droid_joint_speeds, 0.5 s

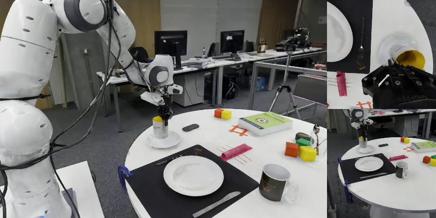R joints 23 24 2 -115 0 139 14, 550 251 128, -1 1 -100, -17 99 1, 4. Camera 126 -581 577, 42 83 -37, 89 -46 -4

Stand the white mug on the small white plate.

[0.00, 0.09, 0.00, 0.03, 0.00, 0.06, 0.00, 1.00]
